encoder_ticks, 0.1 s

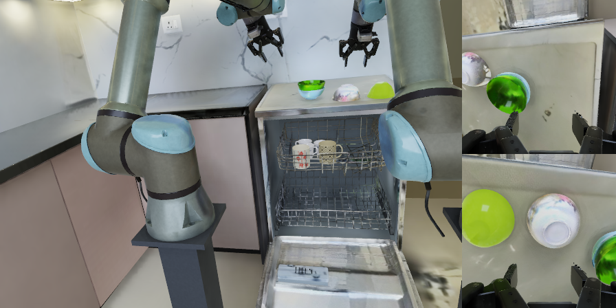R joints 92 -53 68 -130 -85 -2, 829 -125 -497, 41 11 -91, -11 99 7, 66. L joints 76 -60 71 -129 -103 -12, 800 186 -435, 38 -31 -87, 13 95 -28, 66. Camera -564 -4 -329, 90 28 -34, 25 -96 -12
3090,1442,2821,571,1078,2022,66,2913,1367,2860,579,880,1915,66

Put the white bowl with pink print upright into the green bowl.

3132,1580,2596,764,995,2152,66,2958,1259,3041,344,857,2111,66
